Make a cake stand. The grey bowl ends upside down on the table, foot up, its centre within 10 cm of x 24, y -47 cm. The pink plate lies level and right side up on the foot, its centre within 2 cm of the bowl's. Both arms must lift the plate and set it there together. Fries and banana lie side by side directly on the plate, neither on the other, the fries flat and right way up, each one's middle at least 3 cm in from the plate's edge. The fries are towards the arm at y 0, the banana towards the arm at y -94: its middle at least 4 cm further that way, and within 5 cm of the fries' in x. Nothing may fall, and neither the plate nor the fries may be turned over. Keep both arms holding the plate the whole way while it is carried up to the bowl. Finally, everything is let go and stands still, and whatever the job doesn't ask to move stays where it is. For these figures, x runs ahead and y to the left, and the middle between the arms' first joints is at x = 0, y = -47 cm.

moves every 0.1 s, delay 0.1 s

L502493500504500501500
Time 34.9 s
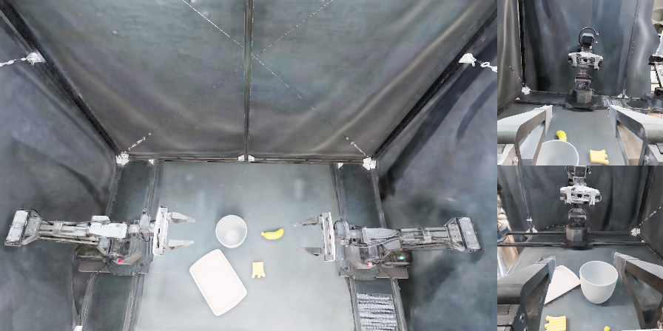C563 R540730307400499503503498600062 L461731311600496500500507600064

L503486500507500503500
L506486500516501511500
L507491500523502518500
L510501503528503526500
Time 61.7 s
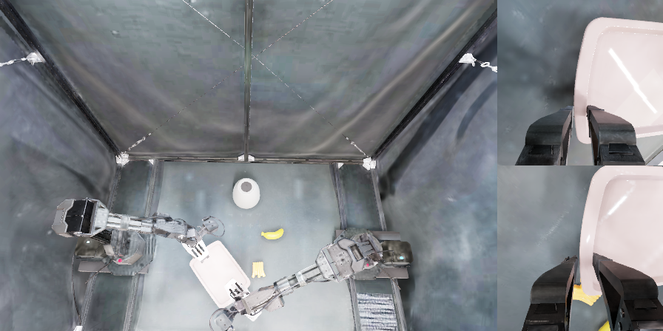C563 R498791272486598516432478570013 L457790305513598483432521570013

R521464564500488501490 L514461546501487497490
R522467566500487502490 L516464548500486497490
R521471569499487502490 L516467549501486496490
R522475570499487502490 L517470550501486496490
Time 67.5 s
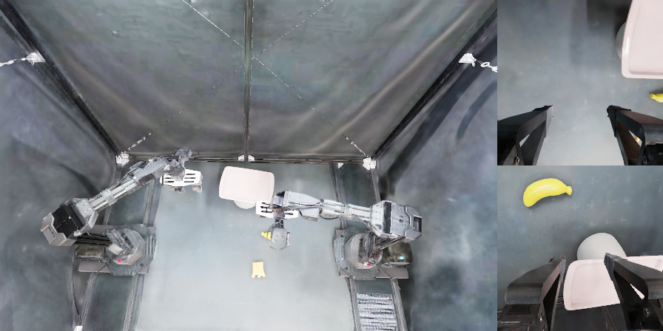C563 R522764328482598509402481502042 L449760355523597498403523508062

R489512432504491496505 L493506498
R489520434505492495508 L498505501
R487523435506493495505 L498505502
R487530440509497495510 L499504502
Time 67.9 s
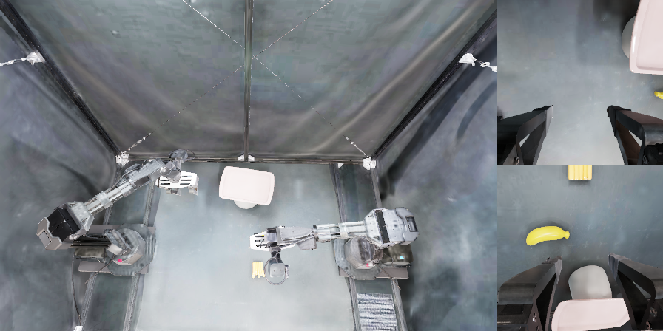C563 R518770304486598513401487492051 L447760355523597498403523508062

R488538445511501495508 L499504502
R492547460512504494509 L499504502
R495552472513506494505 L500503501
R497542488511506495500
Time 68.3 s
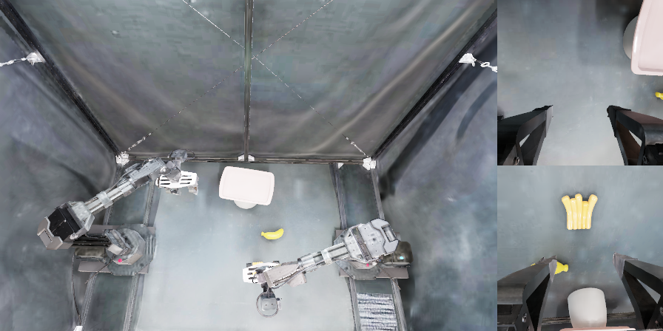C563 R515787287495596527400497495062 L447761355522597497403522507062

R498531497508504496500
R498514501504502499500
R497504502
R498498500
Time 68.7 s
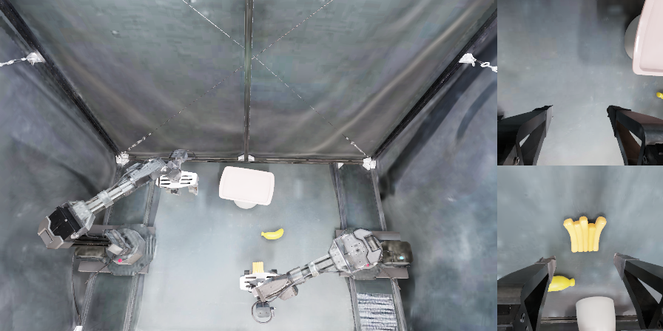C563 R515795286500594534400501499062 L447761355522598497403522507062

R499498501
R498498501
R499498500
R499498500
R499498500
R499498500
R499498500
R499498499
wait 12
R500503502
R500507503
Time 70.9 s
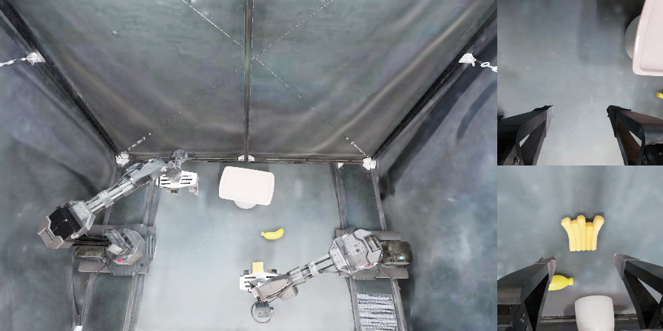C563 R514795286499594534400500499062 L447761355522598497403522507062

R501516507
R502524511501500499500
R504530514501499497500
R505533516501500496500
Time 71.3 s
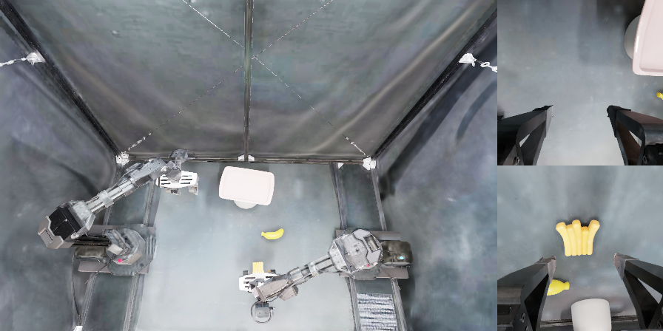C563 R513799287496594533400497497062 L447761355522598497403522507062

R505530516501501497500
R506525514501501497500
R507520512501501496500
R507516510502501496500
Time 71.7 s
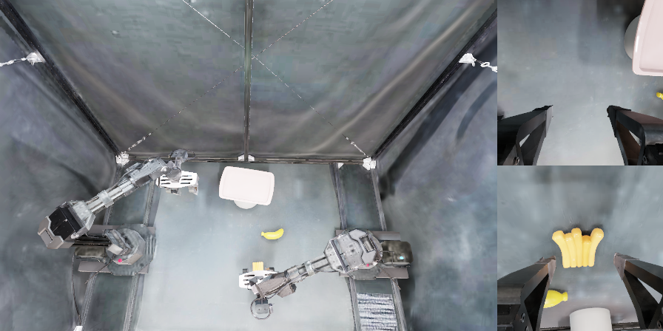C563 R513804289496594533400497496062 L447761355522598497403522507062

R507513509502501497500
R507512508501501497500
R507511507501501497500
R507510507501501497500
